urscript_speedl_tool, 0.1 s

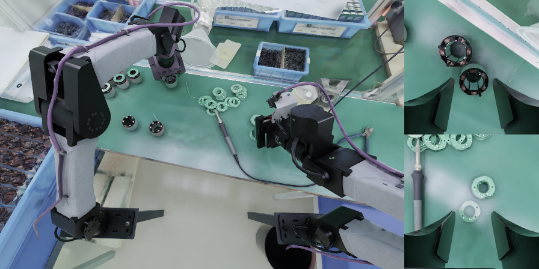R 189 497 231, -26 59 76, 94 -1 33, 57. L -137 504 468, -19 84 51, 94 1 34, 61. Camera 556, -2 92 39, 100 2 0

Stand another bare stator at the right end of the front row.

speedl(in_tool([0.000, 0.000, 0.000, 0.00, 0.00, 0.00]), a=5) # right
rq_move(90) # right
speedl(in_tool([-0.016, 0.003, 0.026, 0.00, 0.00, 0.00]), a=5) # left
rq_move(75) # left
